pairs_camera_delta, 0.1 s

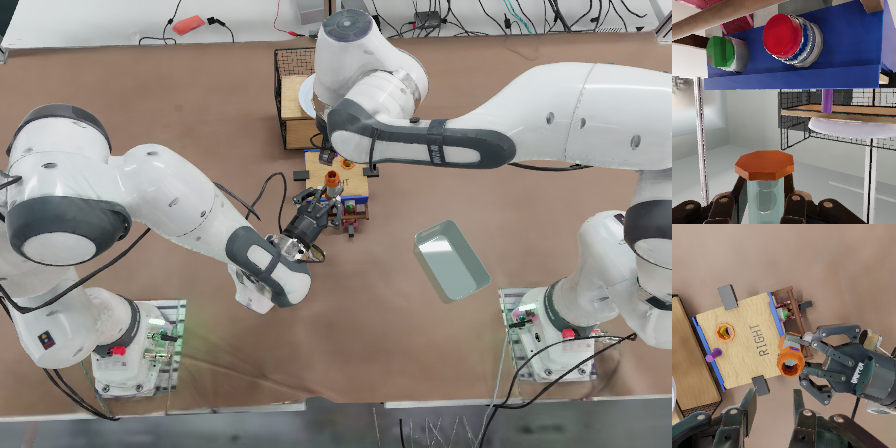R -14 -152 877, -10 38 92, -24 89 -39, 32. L -7 -90 994, 54 -77 34, -84 -49 23, 27. Camera 1055, -1 -40 -91

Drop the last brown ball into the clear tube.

R: position x=-3 y=-48 z=+6 rotation rx=+0.4 ry=-0.4 rz=+0.2 grip=-1 | L: rotation rx=-0.1 ry=+0.0 rz=+0.0 grip=-27
